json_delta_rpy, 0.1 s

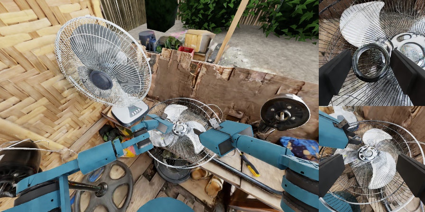R 529 -128 287, 63 40 -67, 54 -84 0, 72. L 644 48 135, 60 -31 -74, -45 -89 0, 52. Camera 270 4 727, 64 14 -76, 13 -99 -7

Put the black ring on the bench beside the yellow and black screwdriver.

{"left": {"position": {"x": -1.5, "y": -0.3, "z": 1.5}, "grip": 0.66}}
